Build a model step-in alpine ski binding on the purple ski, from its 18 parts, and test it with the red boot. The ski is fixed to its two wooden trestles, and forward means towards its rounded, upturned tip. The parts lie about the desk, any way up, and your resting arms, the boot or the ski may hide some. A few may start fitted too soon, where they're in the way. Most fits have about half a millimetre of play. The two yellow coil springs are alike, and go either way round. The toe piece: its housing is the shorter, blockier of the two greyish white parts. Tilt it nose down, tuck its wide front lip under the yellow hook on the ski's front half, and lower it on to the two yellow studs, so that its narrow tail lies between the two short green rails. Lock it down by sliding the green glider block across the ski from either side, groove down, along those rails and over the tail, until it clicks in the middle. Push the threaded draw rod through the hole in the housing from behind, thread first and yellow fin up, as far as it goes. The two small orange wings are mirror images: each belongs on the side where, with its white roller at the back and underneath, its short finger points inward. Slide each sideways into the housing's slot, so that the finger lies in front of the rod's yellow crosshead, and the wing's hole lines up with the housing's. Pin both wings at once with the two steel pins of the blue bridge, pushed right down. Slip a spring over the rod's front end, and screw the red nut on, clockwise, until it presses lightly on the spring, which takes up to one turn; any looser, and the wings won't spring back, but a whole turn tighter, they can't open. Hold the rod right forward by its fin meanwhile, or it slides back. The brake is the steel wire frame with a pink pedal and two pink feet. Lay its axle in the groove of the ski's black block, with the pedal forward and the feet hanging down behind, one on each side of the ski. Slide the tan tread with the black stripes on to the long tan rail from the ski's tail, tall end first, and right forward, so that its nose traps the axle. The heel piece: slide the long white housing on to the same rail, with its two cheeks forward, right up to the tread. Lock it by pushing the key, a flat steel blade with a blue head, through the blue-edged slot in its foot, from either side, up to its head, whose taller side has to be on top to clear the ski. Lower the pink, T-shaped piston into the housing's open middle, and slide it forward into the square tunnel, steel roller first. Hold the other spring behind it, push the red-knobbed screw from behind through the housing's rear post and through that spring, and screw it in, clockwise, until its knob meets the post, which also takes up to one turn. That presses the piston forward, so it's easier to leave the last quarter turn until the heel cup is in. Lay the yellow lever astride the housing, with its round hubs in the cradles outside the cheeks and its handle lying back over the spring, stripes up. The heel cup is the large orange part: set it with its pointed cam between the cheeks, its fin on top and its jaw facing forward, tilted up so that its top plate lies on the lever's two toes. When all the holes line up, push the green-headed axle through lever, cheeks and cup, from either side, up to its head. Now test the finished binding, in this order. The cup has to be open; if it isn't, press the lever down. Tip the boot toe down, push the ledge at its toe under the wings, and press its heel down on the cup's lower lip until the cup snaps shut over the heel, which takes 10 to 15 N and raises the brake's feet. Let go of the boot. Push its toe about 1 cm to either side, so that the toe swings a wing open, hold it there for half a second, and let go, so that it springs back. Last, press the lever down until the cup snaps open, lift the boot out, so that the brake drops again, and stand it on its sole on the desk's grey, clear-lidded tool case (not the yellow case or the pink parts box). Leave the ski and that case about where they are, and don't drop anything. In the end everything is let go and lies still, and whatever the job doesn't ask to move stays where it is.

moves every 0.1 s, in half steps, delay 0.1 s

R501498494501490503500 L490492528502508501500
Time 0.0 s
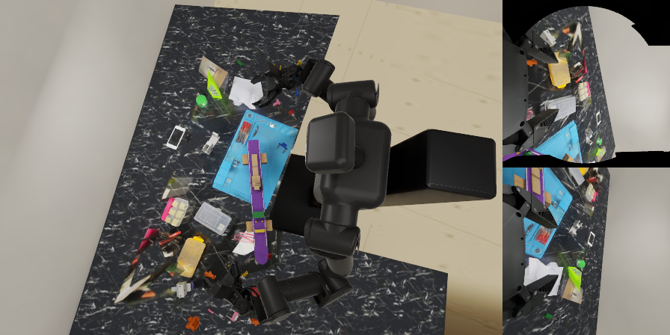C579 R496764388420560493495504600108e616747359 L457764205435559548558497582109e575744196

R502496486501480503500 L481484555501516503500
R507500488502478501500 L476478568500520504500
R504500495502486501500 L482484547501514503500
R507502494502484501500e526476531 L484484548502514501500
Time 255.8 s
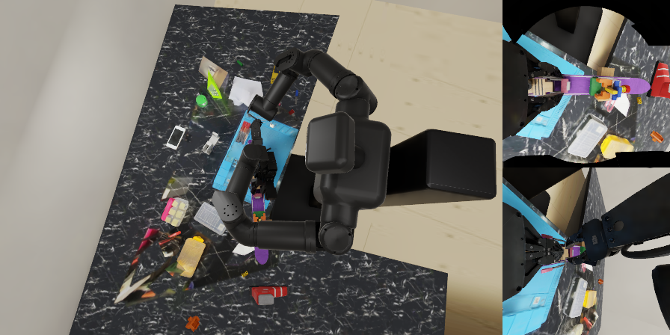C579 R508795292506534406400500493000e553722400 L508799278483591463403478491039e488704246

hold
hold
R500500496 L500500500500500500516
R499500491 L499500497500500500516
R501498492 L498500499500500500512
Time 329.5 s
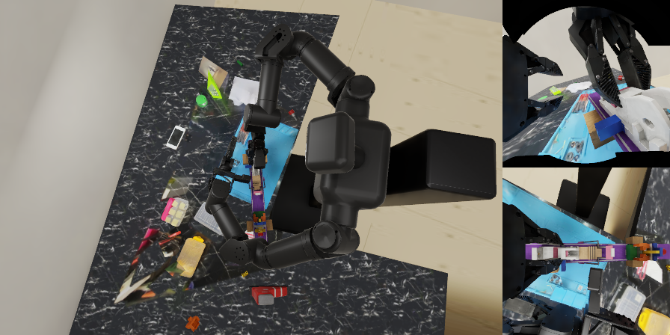C579 R506795312502596471400500494033e531692398 L479786342520528594471593478054e502729221

hold
R500500500500500500514
R500500500500500500509
R500500500500500500506
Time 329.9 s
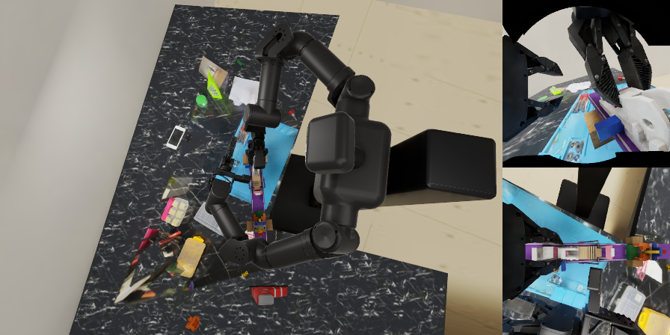C579 R506795312502596471400500494040e531692398 L479786342520528594471593478054e502729221

hold
hold
hold
R503480508500500500509 L502496470493494501487
R502458516500500500509 L505492441487488501487
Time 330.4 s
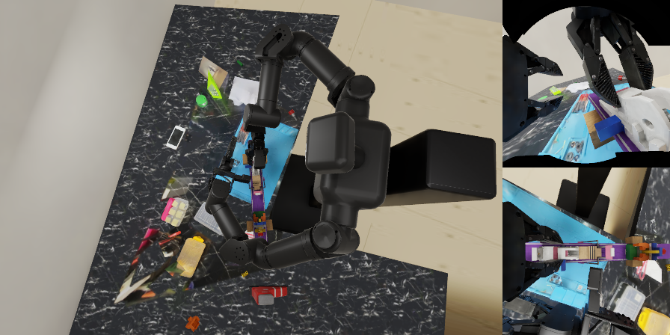C579 R507794313502596471400500494043e532690399 L479786340518531594470592475051e503728217

R498446521499500502507 L508490425486488498490
R495466513 L512494457492494499500
R509470525500496500500 L507494457493492501500
R524462541496492498500 L512494442487488499500
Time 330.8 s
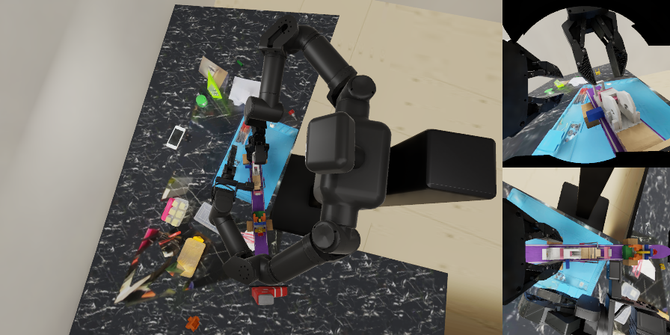C579 R508786316503595470400501493049e536685403 L480785329511538592472590466042e507725204

R523456549496490500500 L510496426485486500500
R514474534 L509494458494494499500
R517482536498494499500 L510498456492494499500
R530482547494490498500 L511500439487488499500
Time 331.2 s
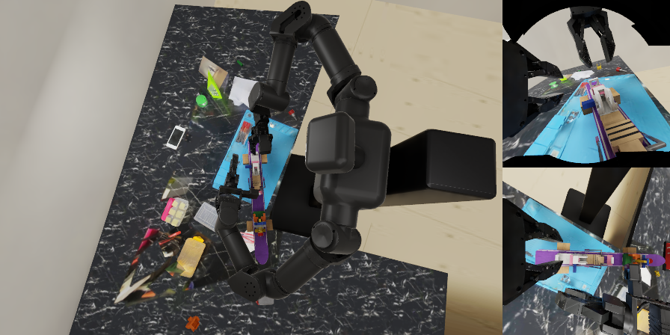C579 R512779324506595468401501486049e547681410 L481784318505546589475586456042e512721192

R533482560494492498500 L510502426485486500500
R521488537 L512500457491492501500
R521494537496494500500 L509500458491492501500
R530494547494488499500 L509502439487490499500
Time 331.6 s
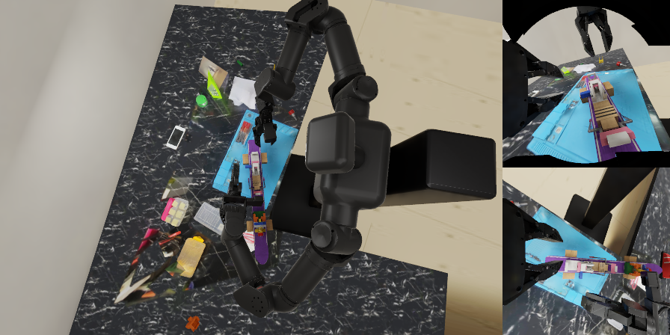C579 R517777333508593465402501479049e561680416 L482785306497554584479582447042e517716183

R537498561495492496500 L510504426486488498500
R519500538 L507502457491492501500
R519502538496496498500 L509502458491492501500
R528502551494490499500 L511504439487488499500
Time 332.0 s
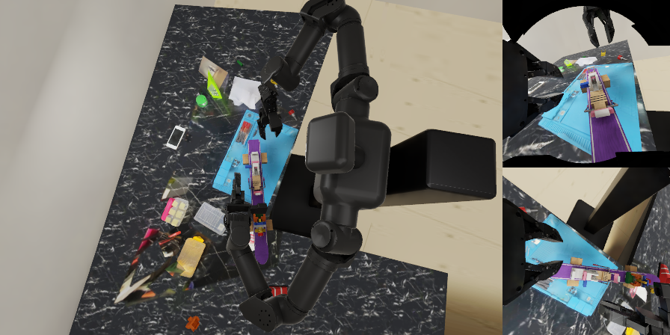C579 R523776342513592463404502472049e575682419 L483785295491561579483577439042e523710176

R532508563494492498500 L511508424485486500500
R520506539 L510504456491492501500
R519508538496496498500 L512506457490492498500
R529510549494490498500 L511506439486490498500
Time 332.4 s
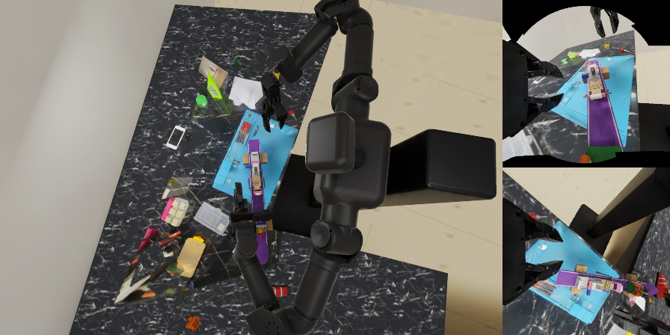C579 R529777351516590461406502466049e587684420 L484786283485567573488572431042e528703170

R534516562494492498500 L512508425485488500500
R523512538 L510506456492492499500
R523516538499496497500 L512508455490492498500
R532518548496490498500 L511508439487488499500
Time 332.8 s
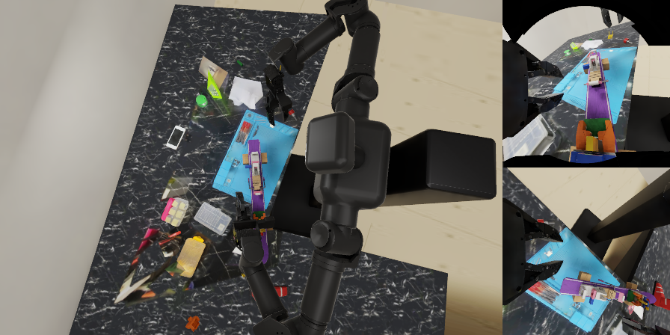C579 R534779360519589459408502460049e594686419 L485787271480573565493566425042e533696166

R536524559495490496500 L514510426483486499500
R523516538497496497500 L512508455490492498500
R523518538499496497500 L512506457492492499500
R532524546496490498500 L511508439487488499500
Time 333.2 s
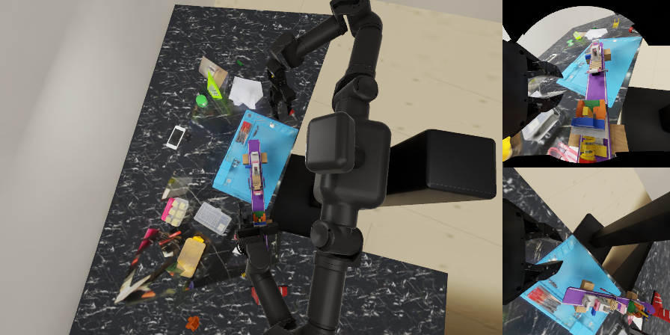C579 R539783369523588458411501455049e596687419 L486788260475578557499559419042e538689163

R537532557495490496500 L512512425483488499500
R524522536497494497500 L510508456489494500500
R523526534499494497500 L510508456489492500500
R527536540496492498500 L511510439487488499500
